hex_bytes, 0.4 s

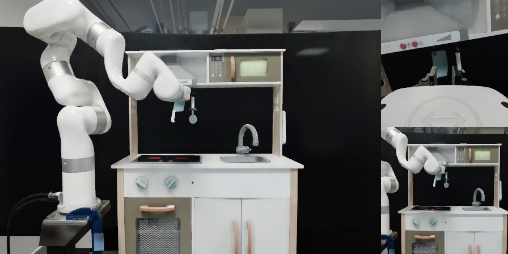R -44 -91 983, 8 -3 100, 98 16 -7, 26. Camera 450, 0 4 100, 100 1 0

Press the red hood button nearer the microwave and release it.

95D5BB99986C7CD682B59
